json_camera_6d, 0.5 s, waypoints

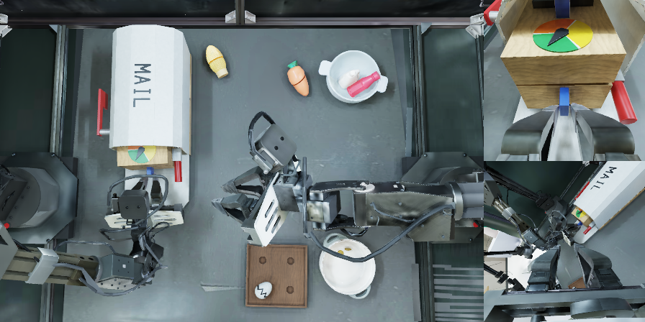R -30 55 569, -85 -2 53, 43 -60 67, 26. L -201 39 785, -5 -80 60, 100 -5 1, 10. Camera 851, 1 -11 -99
{"right": {"position": [-0.030, 0.055, 0.569], "rotation": [-0.305, -0.799, -0.518, 0.433, -0.601, 0.672], "gripper": 0.026}, "left": {"position": [-0.201, 0.039, 0.785], "rotation": [-0.022, -0.603, -0.797, 0.999, -0.051, 0.011], "gripper": 0.010}}

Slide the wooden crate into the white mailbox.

{"right": {"position": [-0.030, 0.055, 0.570], "rotation": [-0.306, -0.799, -0.518, 0.434, -0.601, 0.671], "gripper": 0.026}, "left": {"position": [-0.200, 0.021, 0.787], "rotation": [-0.010, -0.598, -0.801, 0.999, -0.042, 0.020], "gripper": 0.000}}
